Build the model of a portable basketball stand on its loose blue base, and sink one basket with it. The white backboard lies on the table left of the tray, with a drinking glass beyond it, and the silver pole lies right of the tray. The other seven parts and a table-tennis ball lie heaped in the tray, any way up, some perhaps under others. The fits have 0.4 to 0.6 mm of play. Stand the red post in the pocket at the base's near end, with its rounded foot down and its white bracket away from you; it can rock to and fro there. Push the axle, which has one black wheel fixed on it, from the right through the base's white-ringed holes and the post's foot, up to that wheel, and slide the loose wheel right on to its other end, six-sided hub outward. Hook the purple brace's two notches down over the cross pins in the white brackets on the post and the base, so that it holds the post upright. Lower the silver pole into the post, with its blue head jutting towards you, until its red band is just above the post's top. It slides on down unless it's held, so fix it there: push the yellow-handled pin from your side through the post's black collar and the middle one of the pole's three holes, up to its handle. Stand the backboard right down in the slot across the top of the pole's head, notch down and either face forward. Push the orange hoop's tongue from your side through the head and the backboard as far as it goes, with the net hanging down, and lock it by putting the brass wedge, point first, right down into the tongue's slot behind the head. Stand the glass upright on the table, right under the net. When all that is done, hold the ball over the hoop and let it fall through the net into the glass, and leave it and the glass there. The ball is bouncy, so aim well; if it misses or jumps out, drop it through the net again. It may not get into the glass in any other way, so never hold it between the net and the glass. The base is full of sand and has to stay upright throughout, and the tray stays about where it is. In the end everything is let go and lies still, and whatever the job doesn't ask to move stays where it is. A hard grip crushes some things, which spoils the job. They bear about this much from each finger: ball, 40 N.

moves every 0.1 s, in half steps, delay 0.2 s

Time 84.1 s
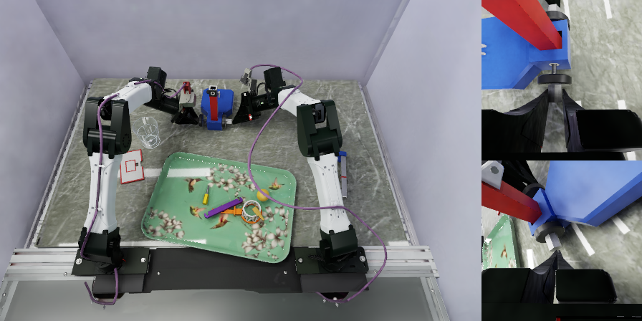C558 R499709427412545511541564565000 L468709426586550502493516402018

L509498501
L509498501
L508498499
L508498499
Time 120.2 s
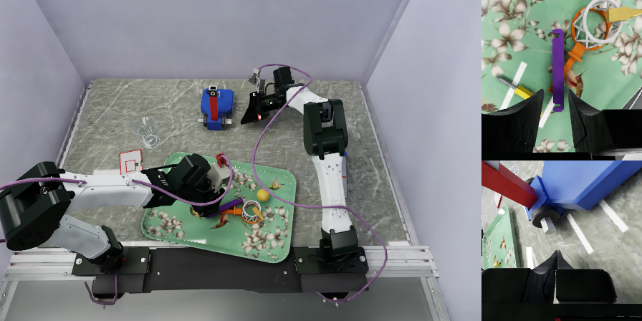C558 R507708426411545510540564566000 L489707341561576522549486414035

L523516504
L518512502
L515506500
L513504499
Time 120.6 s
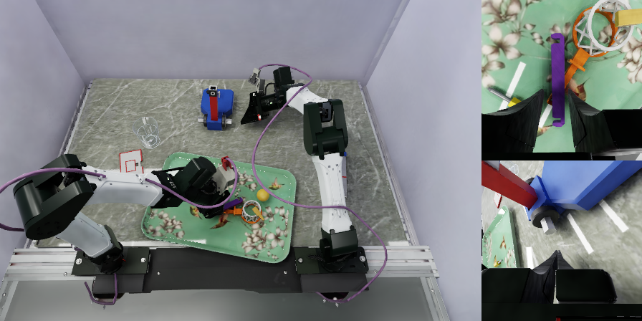C558 R507708426411545510540564566000 L492712342561576521548485414035

L510506498
L509506496
L509506496
L507506497
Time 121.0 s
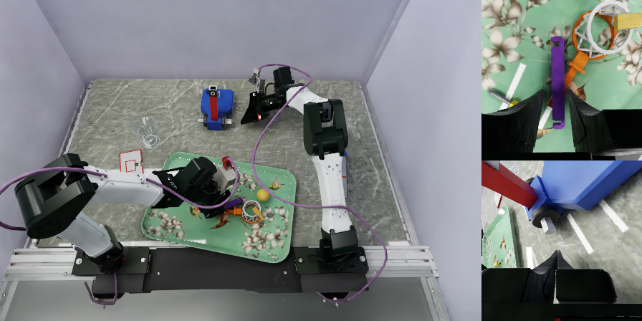C558 R507708426411545510540564566000 L492712342562575522548485414035

L506500498
L504500500
hold
hold
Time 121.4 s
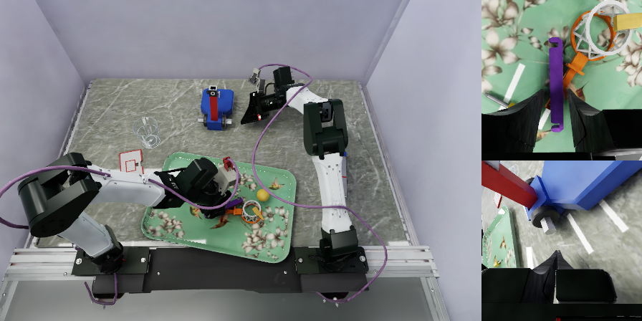C558 R507708426411545510540564566000 L493713342562575521548484414035

hold
L500500500499500503471
L500500500499500503471
L500498500501500502480
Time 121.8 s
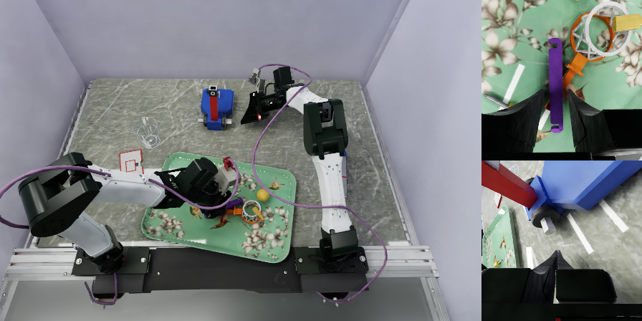C558 R507708426411545510540564566000 L493713342563575521548484414031

L493502503501498504489
L493502503501498504489
L493502503501498504489
L489500500500498506490
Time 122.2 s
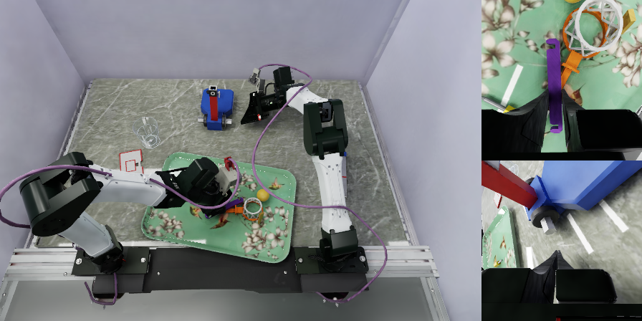C558 R507708426411545510540564566000 L494712341563575519547483413018

L486500497498498507490
L483484494497498510490
L482470492495498510490
L487448494498500505490
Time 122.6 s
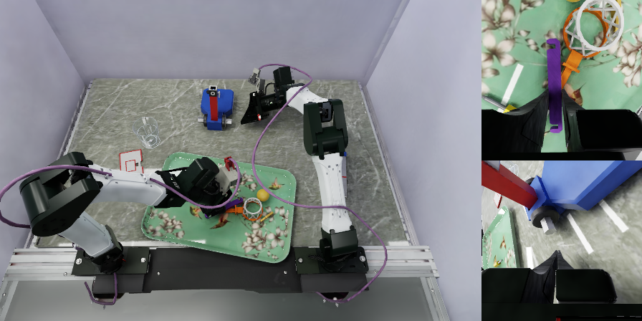C558 R507708426411545510540564566000 L494712341562576519547483414018

L497426499
L511420506505500491490
L520422512508500486490
L516446509508500488490
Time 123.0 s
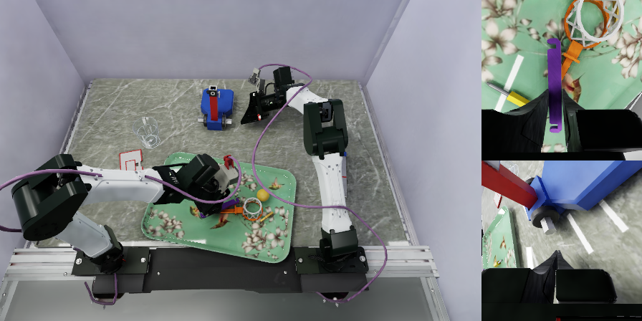C558 R507708426411545510540564566000 L491708340557580518549484414018

L511466506505500491490
L511474506505500491490
L514474508506500489490
L516472509506500489490
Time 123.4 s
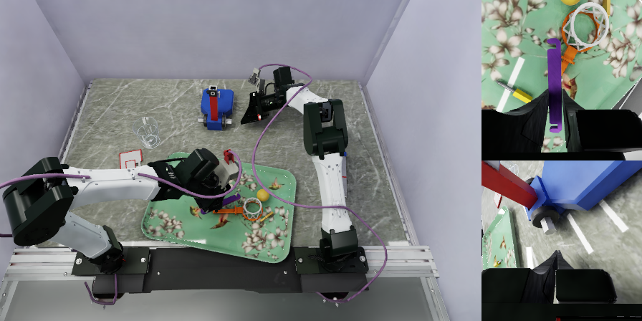C558 R507708426411545510540564566000 L491703340558579519549484414018

L517470511506500489490
L516472509506500489490
L514476509505500490490
L511484506503500492490
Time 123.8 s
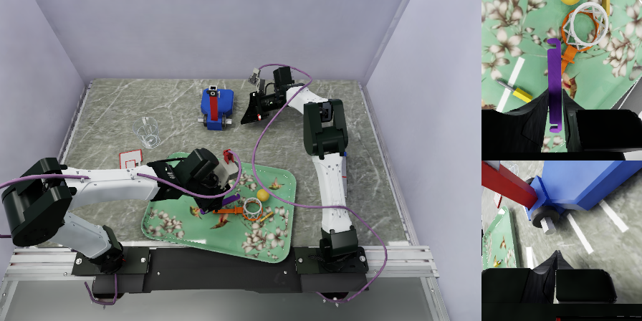C558 R507708426411545510540564566000 L492702341559578519549484414018

L509492505
L506496504
L503500503
L503500501
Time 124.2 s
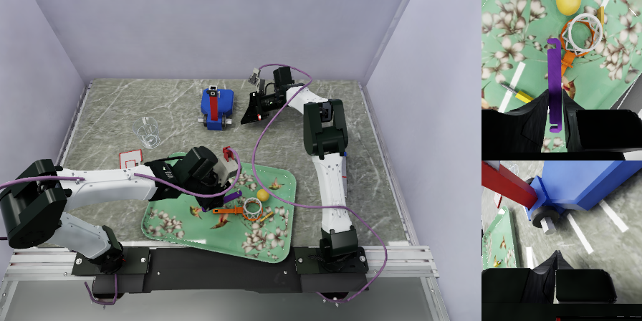C558 R507708426411545510540564566000 L493700341561576521548484414018

hold
L499504498
L499504498
L499504498
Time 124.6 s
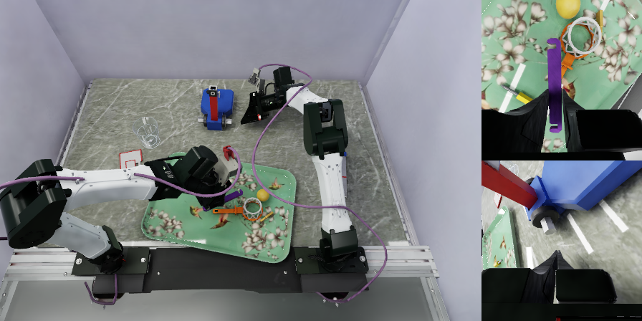C558 R507708426411545510540564566000 L494699342562575521548484414018

L500504496
L500504496
L499504498
L497504499
R503496503511500496500 L487500505499498503490
R508492503522500489500 L477496511497496503490
R513478499537500479500 L450482531494486502490
R520464492548500470500 L427470548492478501490
R515434494561496463500 L405448563492468497490
R504406509571492461500 L395434567493466492490
